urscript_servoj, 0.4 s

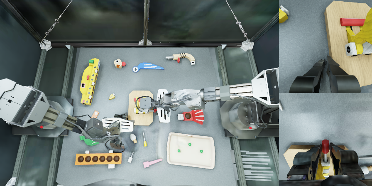R joints -6 14 24 3 37 -7, 29 -54 33, 0 25 -97, -100 0 0, 14. L joints -19 16 36 51 45 35, 9 104 18, 50 -26 -83, -12 -97 23, 0. Camera -146 29 828, 32 1 -95, 1 -100 0
servoj([-0.1073, 0.2356, 0.4221, 0.0555, 0.6518, -0.1241]) # right
rq_move(194) # right
servoj([-0.3341, 0.2713, 0.6235, 0.8911, 0.7940, 0.6096]) # left
rq_move(255) # left

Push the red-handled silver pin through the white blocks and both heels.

servoj([-0.1057, 0.2341, 0.4173, 0.0596, 0.6470, -0.1317]) # right
rq_move(255) # right
servoj([-0.3315, 0.2772, 0.6187, 0.8953, 0.7891, 0.6101]) # left
